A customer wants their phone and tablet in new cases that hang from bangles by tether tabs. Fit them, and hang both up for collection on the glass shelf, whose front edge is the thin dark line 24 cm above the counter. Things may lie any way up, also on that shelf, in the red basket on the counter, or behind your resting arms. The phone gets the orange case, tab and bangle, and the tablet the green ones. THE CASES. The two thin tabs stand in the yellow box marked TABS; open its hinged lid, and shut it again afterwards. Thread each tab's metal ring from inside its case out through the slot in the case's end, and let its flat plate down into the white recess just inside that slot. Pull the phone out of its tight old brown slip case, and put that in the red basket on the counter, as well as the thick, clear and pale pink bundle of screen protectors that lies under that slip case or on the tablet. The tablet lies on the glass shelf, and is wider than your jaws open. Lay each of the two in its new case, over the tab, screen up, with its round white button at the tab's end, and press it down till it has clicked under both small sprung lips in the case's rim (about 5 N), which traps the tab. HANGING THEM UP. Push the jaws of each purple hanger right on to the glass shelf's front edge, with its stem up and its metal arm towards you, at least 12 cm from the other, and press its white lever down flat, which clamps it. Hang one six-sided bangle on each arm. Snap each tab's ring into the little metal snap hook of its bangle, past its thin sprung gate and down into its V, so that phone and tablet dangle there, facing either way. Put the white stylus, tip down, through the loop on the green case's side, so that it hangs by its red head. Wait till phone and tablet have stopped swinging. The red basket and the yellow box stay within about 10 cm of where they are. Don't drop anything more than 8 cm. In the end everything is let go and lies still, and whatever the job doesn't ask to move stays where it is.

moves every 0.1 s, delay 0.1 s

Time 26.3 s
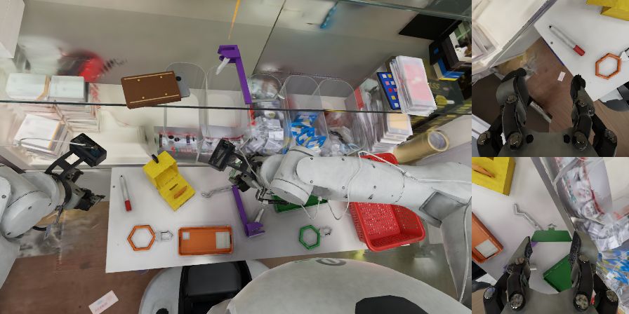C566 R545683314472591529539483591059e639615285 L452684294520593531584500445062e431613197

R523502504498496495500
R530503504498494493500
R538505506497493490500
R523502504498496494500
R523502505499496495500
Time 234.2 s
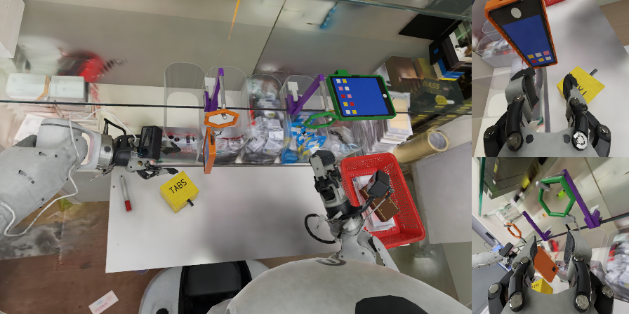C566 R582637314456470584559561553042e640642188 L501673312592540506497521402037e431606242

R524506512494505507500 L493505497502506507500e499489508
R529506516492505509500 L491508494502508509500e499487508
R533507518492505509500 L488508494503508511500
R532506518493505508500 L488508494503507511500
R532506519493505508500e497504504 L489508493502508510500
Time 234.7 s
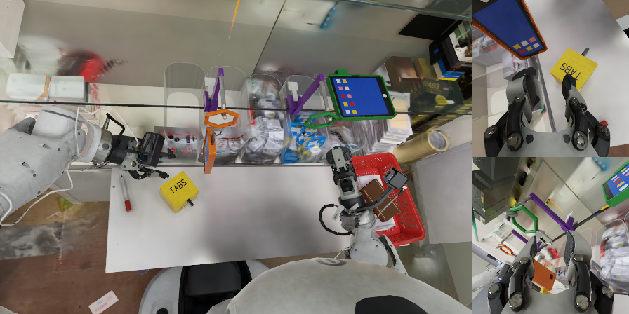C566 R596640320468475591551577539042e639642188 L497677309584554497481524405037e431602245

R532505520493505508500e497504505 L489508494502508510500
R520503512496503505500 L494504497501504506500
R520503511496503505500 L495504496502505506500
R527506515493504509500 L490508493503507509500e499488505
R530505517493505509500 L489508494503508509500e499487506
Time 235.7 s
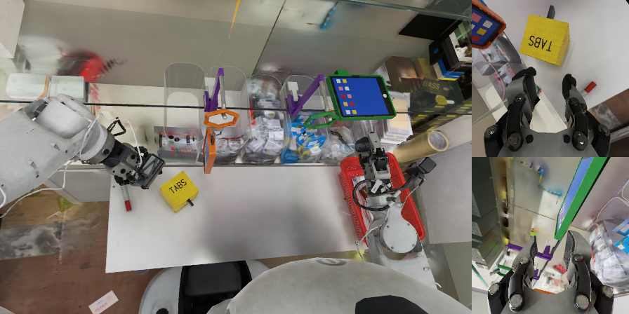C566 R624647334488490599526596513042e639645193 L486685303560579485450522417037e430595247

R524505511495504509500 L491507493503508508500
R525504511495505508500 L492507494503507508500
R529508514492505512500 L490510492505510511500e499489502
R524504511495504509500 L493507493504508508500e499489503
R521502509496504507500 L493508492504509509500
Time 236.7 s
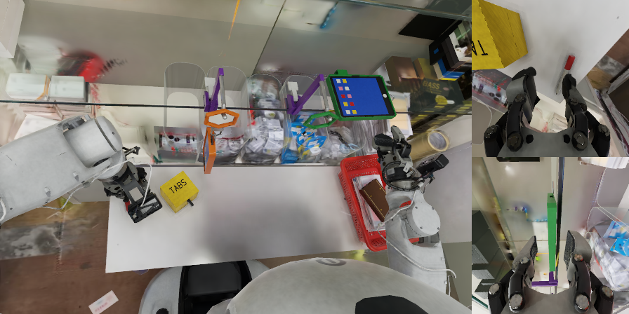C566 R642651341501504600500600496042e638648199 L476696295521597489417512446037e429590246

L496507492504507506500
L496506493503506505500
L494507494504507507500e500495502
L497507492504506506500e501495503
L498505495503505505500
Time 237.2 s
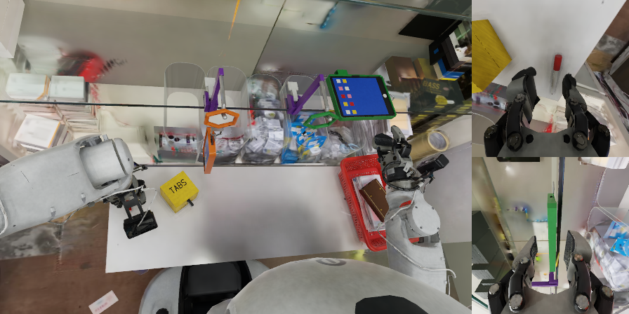C566 R642651341501504600500600496042e638648199 L473700291508600496410506457037e428589246

L499503497501504503500
L499503498501504503500
L498503498502504503500
L498504496503504504500
L498504496503504504500
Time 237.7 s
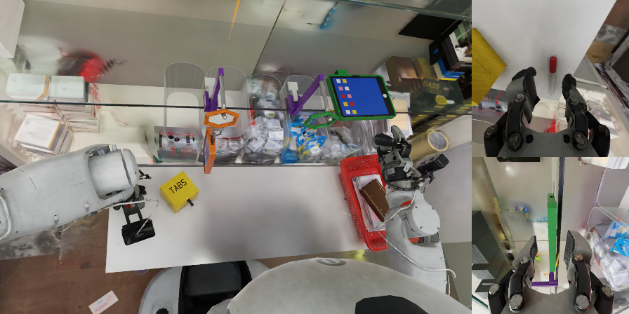C566 R642651341501504600500600496042e638648199 L472701291502600500407502464037e428588247

L499504495501503502500
L499502497e502496504
Le502496505
hold
hold
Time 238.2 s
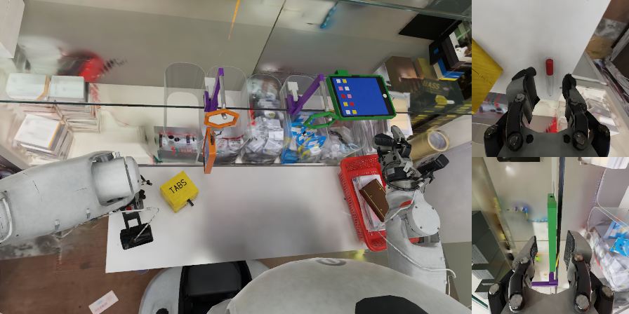C566 R642651341501504600500600496042e638648199 L472702289500600500406500466037e429588247

hold
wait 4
R500500506 L501508500500500500495
R500501511 L501516499500500500495
R499501517 L500521497499499501495
R499501518 L500519497
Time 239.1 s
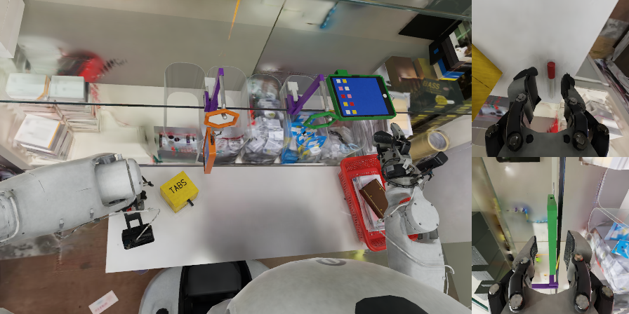C566 R642652345501504600500600496042e639649202 L472707289500600500406500466032e430589249

R499500514 L500513499
R500500511500499500494 L500506499
R500501510499499500494
R500501509 Le502495505
R499500508 Le502494506
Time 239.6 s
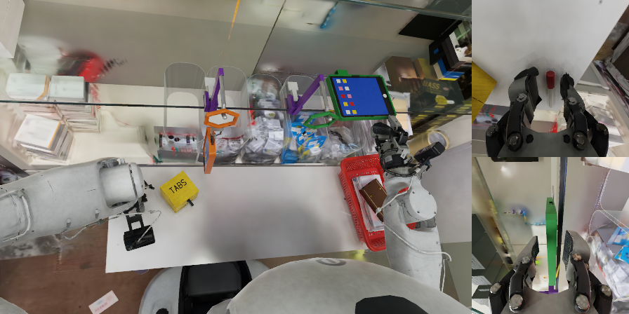C566 R642651351500504600500600496037e639651208 L473711288500600500406500465031e431592251

R499501507 L498500501
R500501506
R500501506
R500501506
R500500504500500500491
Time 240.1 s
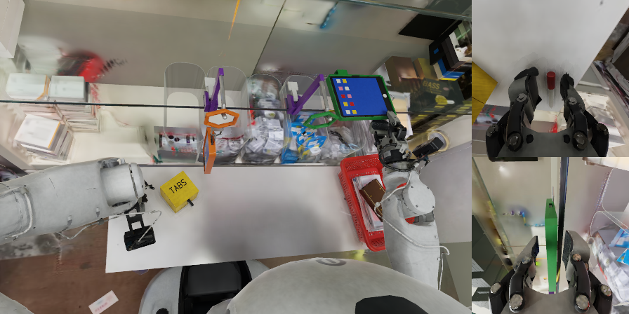C566 R642652354500504600500600496037e639651211 L472711289500600500406500466031e432590252

R500501502500501500491
R500501500500500500481 Le502495505
R500500500500500500485 Le502495505
R501500500500500500491
hold
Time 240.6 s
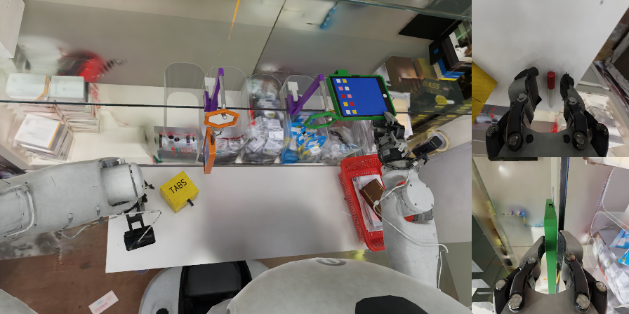C566 R642652354500504600500600496018e639651212 L472711289500600500406500466031e432589253

hold
hold
R501500500500500500489
hold
hold
hold
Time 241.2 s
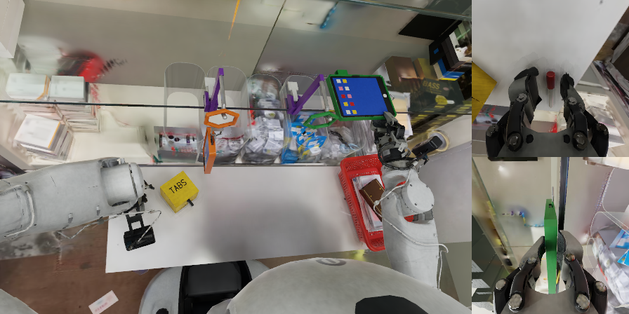C566 R642652354500504600500600496018e640651212 L472711289499600500406500466031e432589253

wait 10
L500501500
L500503500
L500505500
L500506498
L500506498
L501505498
L501503499e503498505
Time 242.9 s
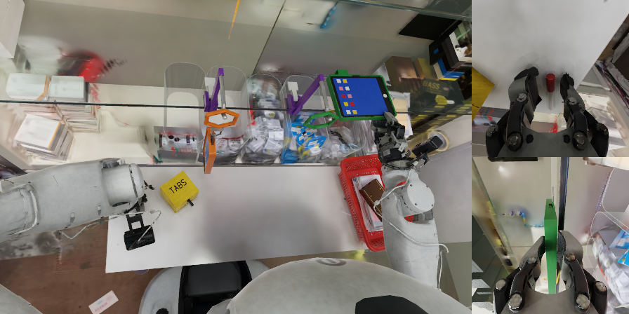C566 R642652354500504600500600496018e640651212 L472713289500600500406500465030e433590254

L500500500
L500500500
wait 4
L499500499
hold
hold
hold
L499499499500499500471
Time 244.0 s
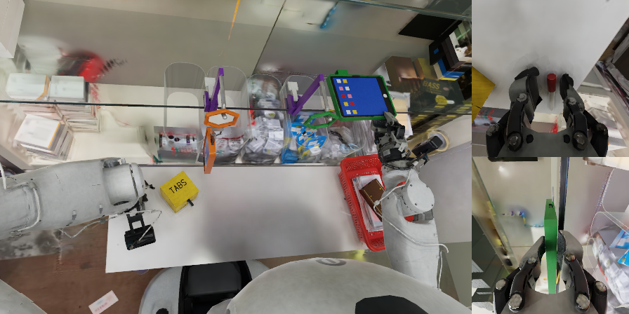C566 R642652354500504600500600496018e640651212 L472713289500600500406500466029e434589255

L499499499500499500471
L500500500500499500483
L500500500500500500488
L500500500500500500488
L500500501500500500488
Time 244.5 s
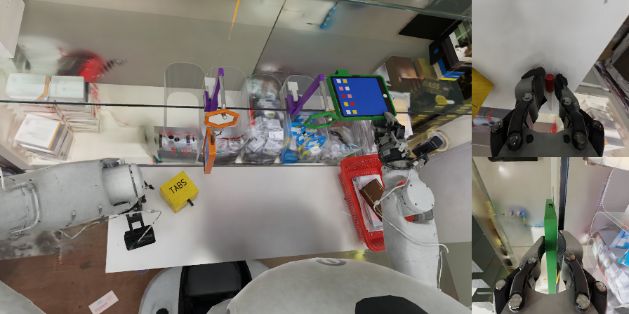C566 R642652354500504600500600496018e640651211 L472713289499600500406499465013e433589254

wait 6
R501495495 L501494500
R501491490 L501489500
R502488478 L501482501500499499490
R503487468 L502479501
R502493476 L501486501
R502495476501501500490 L506487501499498497490
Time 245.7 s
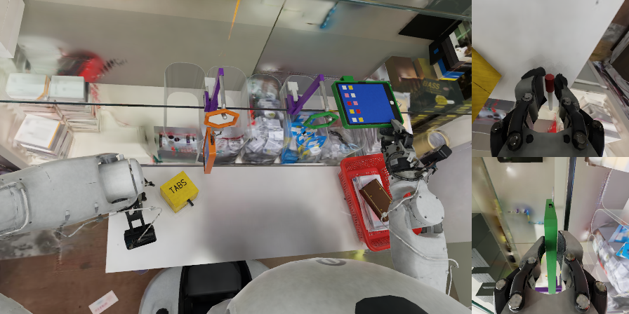C566 R643648345500504600500600496018e639648202 L473706289500600500407500464013e432585253

R502493470502503500490 L509484500498496495490
R503493466502503500490 L510482503499496495490e499487498
R503492466504505501490 L512483502499496494490e499487500
R503490464506507501490 L513483502498496494490
R502490463506508502490 L514482501497496494490
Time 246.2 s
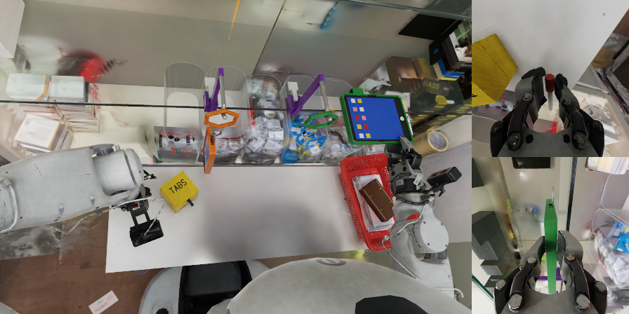C566 R644644329508497600499600503018e633643187 L479698288510599495410507458012e431581251

R501494476504505501490 L508488502499497496490
R499494477504504499490 L510486502499496495490
R498490470506506498490 L515482500497494493490
R497493470506505499490 L515482502498495494490
R491496475505501494490 L517480503497495493490e499491498
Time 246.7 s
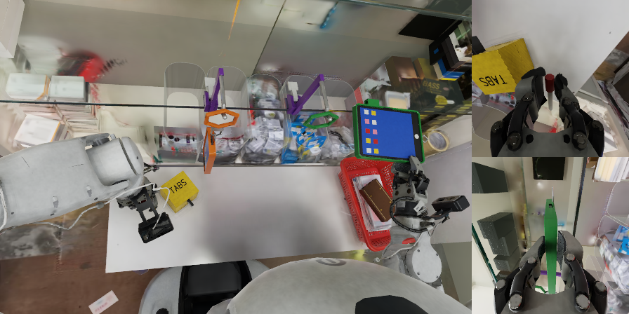C566 R644640314518487598502599512018e625637175 L486690288520598492414514451012e430579250

R486496477504498488490 L521475501496493490490e499490498
R482497479503496485490 L522474503496492489490
R481498481503494483490 L521476501494492489490
R480499482503494482490e506485489 L521476502494492489490
R482501482502494482490 L520477503494492489490
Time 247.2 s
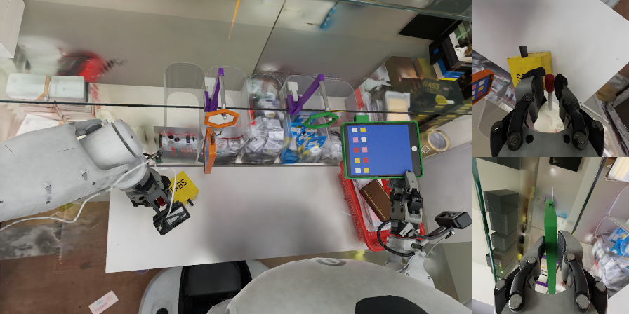C566 R636638304506478597529594519018e622629168 L498678288540590485425523437012e429577248

R481500483503494483490 L520477502494492489490
R482500483503494483490 L520478502494491489490
R481501484503494483490 L521478502493491489490
R480501484504494483490 L520479501492492488490e501496501
R478502486505494483490 L520481500492492488490e501496502
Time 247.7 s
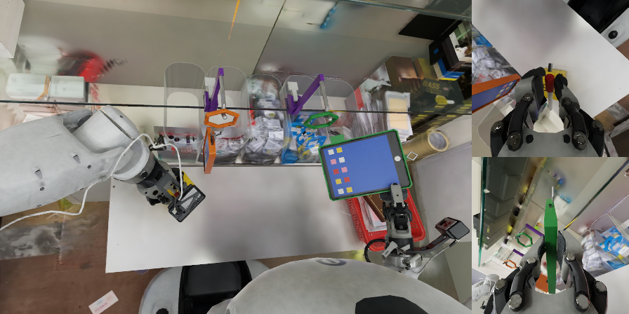C566 R625638297486475596555578529018e622624164 L509666287561577481441527424012e428577247

R477503487505494483490 L518483500492492489490
R477502487505494484490e502495497 L519483499491492488490
R477501487506493484490e508494497 L519484499490492487490
R473502486505492484490 L519485499490492487490
R474503487505493484490 L519485499490492487490
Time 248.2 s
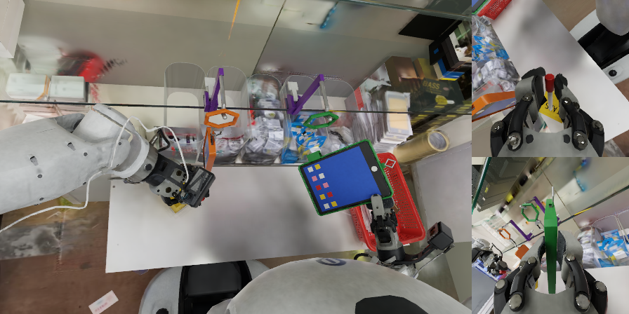C566 R612640290465475590572554543018e622622163 L519657287579558479459523412012e429577248

R476501488506493485490e514492498 L519485498490492487490
R477499489506492485490e526490499 L519485498490492487490
R475501489506488488490 L518485498491493488490
R479501491506487491490 L518484498492495488490
R484501496506485493490e546504519 L518483498492495488490
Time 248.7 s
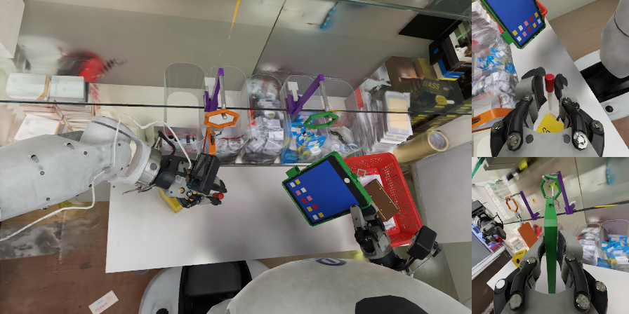C566 R600642285444479580574531560018e631620165 L529649286592535482476514404012e429581248

R487501498507483495490e559504527 L518484498493495488490
R484503497506480496490 L518484497493495488490
R484504497506480496490 L518483497493496488490
R486502499507482496490e543504539 L518484497493496488490
R487502499506482496490e547499543 L517484498493496488490
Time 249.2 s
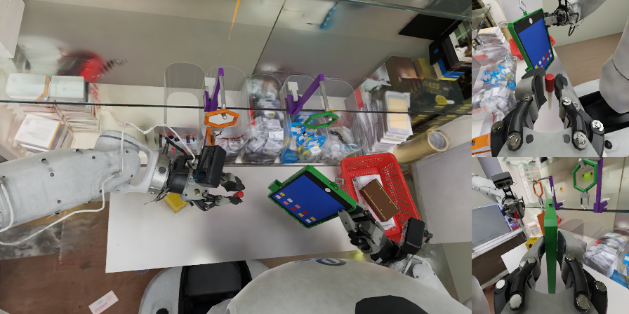C566 R593643284421478557554517582018e651623178 L538640285598513487487505401012e430584250

R485504496505480495490 L516489498494497491490
R486503497506481496490 L515494498496497494490
R487502499507482496490e530498548 L513499499498499497490
R488502500506484497490e531492550 L511502499
R491502498503489497490 L507502501
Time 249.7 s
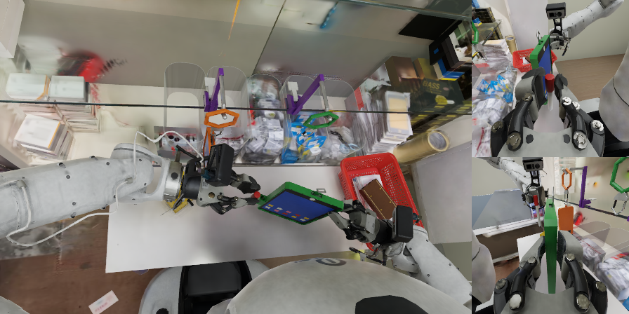C566 R586646283405482525525505597018e668623197 L545637285599502490490500400012e432587253

R494501499502492498490 L506502501
R495500499502493499490e513491526 L506502501
R495500500503494499490e515487529 L506502500
R496501498502494499490 L505502501
R498500499501497500490 L505502501
